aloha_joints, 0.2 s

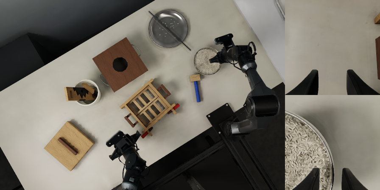R joints -25 102 -60 5 45 -17, 313 -435 74, 16 -3 -99, -22 -97 -1, 23. L joints -43 76 -37 36 46 -83, 231 168 108, 48 9 -87, 18 -98 0, 30. Camera 247 52 1331, 8 -5 -100, -52 -86 0
[-0.750, 1.333, -0.653, 0.620, 0.806, -1.455, 0.30, -0.432, 1.788, -1.050, 0.096, 0.789, -0.297, 0.23]

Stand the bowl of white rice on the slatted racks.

[-0.750, 1.333, -0.653, 0.620, 0.806, -1.455, 0.30, -0.432, 1.810, -1.030, 0.100, 0.734, -0.303, 0.24]
